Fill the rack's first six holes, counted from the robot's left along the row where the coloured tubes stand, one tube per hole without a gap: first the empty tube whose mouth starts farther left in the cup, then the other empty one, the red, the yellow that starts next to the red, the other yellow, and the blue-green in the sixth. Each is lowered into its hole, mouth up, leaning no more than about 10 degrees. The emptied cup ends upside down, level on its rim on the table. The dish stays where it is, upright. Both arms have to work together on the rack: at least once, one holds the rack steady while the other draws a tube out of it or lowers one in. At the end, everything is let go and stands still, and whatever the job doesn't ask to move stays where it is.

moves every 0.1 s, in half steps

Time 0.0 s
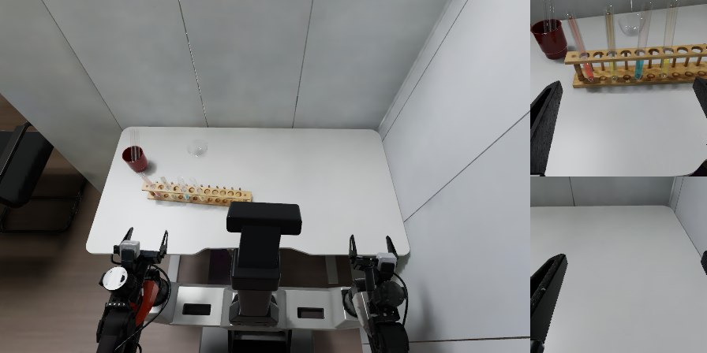C560 R582703320505506600600495495094 L420708324503513599600506496095

R489484520493496504460 L508488517491504502460
R479470540486490507460 L516480535484510504460
R461464571475486508460 L519476563474512506460
R457470574475482510470 L525486581468516504470
R480482561478502505483 L512500557474508504483
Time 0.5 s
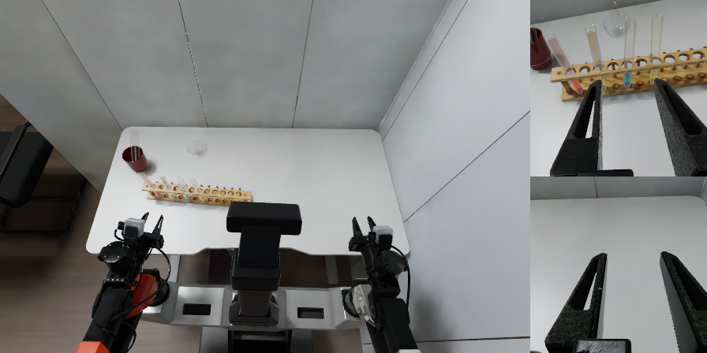C560 R577696332497520598600501503034 L424702334512525596599507486034

R474490529489498501494 L504514526483504502494
R421492550487480503500 L508510543484508500500
R389492581480474505500 L509508577479510501500
R373516587474476497500 L504526596471510501500
R384530576478484497500 L511542596469514500500
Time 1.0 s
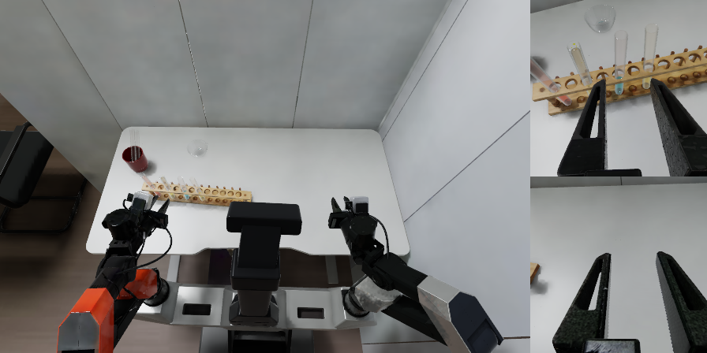C560 R557696348486532594599506513031 L427703349521537590597505475031

R374544557483482496500 L504556590471510499500
R375552546485486494500 L504560582474512497500
R371564529485486492500 L499554560478508498500
R369570518487486493500 L495542542484504498500
R373578503490484491500 L497522522492502498500
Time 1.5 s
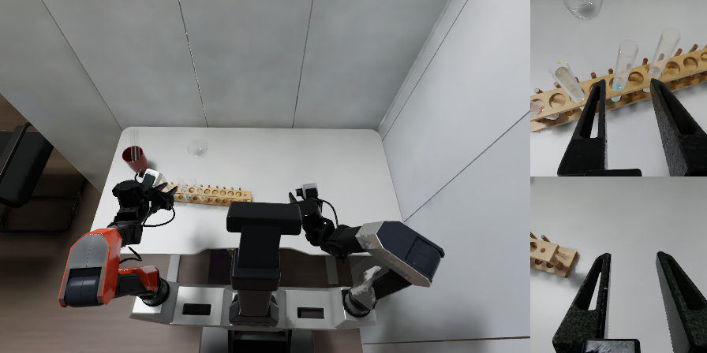C560 R530707357478542588597505522031 L428712363529549582595500467031

R380582494490486491500 L496510509
R386588477492486492500 L497504503
R391590466494486492500
R401592469494488490500
R408590479496490491500
